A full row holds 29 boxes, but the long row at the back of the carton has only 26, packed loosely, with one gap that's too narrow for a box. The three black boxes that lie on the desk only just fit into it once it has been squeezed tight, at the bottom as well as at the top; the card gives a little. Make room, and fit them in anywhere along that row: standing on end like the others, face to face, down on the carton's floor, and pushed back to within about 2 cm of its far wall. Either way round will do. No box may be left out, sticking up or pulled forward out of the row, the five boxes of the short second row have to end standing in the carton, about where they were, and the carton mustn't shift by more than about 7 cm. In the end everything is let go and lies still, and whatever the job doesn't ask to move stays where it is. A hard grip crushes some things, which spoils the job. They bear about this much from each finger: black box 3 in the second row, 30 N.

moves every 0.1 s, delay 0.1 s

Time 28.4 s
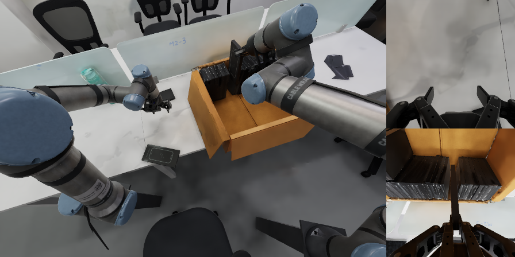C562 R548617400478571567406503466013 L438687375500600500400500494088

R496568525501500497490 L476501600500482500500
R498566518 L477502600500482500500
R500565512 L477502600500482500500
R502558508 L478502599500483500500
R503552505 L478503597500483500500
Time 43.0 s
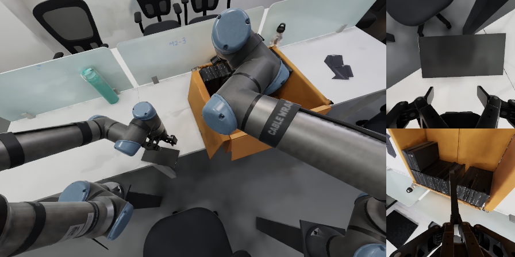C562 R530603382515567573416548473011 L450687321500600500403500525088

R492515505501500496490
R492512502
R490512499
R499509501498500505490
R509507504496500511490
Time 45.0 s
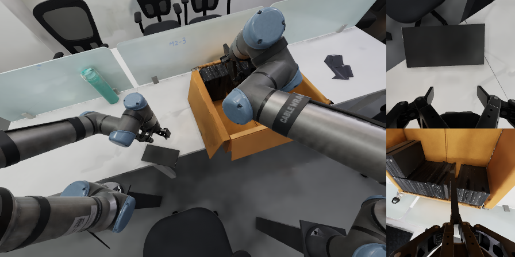C562 R538610387496572569407522471011 L440684331500600500403500525088

R526537534502497522490 L442478556
R522547529503496517490 L442478556
R519553525503496514490 L441478556
R515556519503496510490 L441478555
R512558514503496508490 L441478555
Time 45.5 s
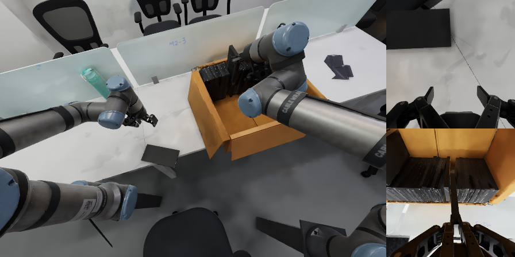C562 R546621396478567571405502468011 L423677348500600500403500525088

R508559510503497505490 L444479553
R506559507503498503490 L447481550
R503556504502499502490 L460486537
R502552503 L473491525
R501546501 L485495514
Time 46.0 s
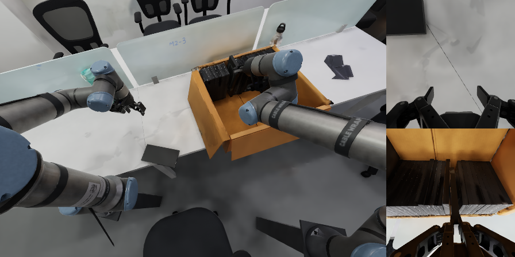C562 R548637399472564572406498466011 L407671362500600500403500525088

R500541501 L492497507
R500530500 L496499503
R500520500 L498499501
R500513500
R500508500
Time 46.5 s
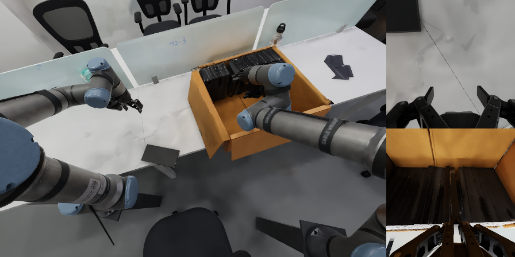C562 R549647400472563572406497466011 L404670365500600500403500525088

R499505500
R499504500
R499503500
R499502500
hold
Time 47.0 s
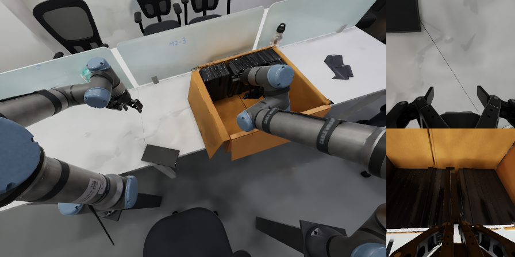C562 R549649400472563572406497466011 L404670365500600500403500525088

hold
hold
hold
R500499500501500500514
R500499500501500500513
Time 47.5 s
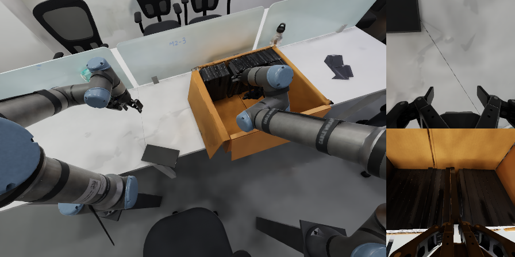C562 R549649400472564572406498466011 L404670365500600500403500525088

R500486500500501499513
R501475500498501499513
R501463500496502498509
R501453500495502498500
R501462499496502498500
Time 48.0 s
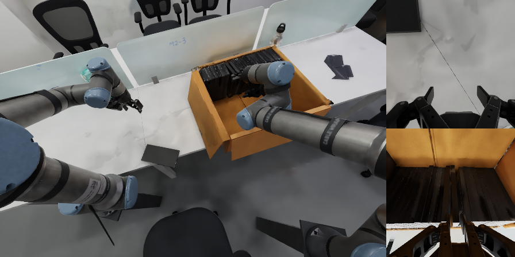C562 R549645400473565571406498466024 L404670365500600500403500525088

R501472499497501499500
R500483499
R500490499
R500494500
R500496500
